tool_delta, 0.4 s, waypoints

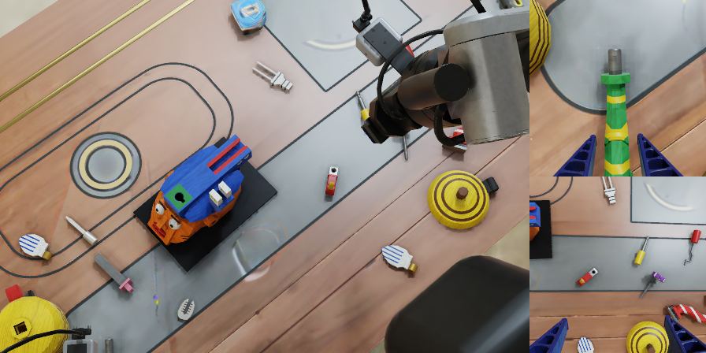R 169 898 429, -22 90 38, 75 -9 65, 76. L -239 1143 74, -4 90 42, 100 0 9, 35. Camera 1201, 0 94 34, 100 0 0

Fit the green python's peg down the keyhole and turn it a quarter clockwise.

R500500500500499500499 L499500515501499499499
